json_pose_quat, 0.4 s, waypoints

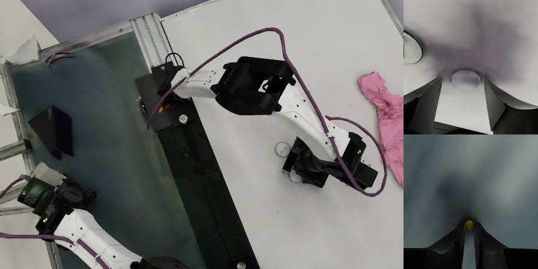R -335 110 12, -20 33 -92, 85 53 1, 10. L 245 -49 14, 3 6 -100, 66 -75 -3, 59. Camera -28 -3 814, 8 19 -98, 93 -37 0
{"right": {"position": [-0.335, 0.110, 0.012], "rotation": [0.171, -0.476, -0.857, -0.099], "gripper": 0.010}, "left": {"position": [0.245, -0.049, 0.014], "rotation": [0.025, -0.936, -0.350, -0.025], "gripper": 0.059}}

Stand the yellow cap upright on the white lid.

{"right": {"position": [-0.281, 0.111, 0.072], "rotation": [0.172, -0.478, -0.856, -0.097], "gripper": 0.000}, "left": {"position": [0.248, -0.021, 0.070], "rotation": [0.021, -0.936, -0.351, -0.027], "gripper": 0.060}}
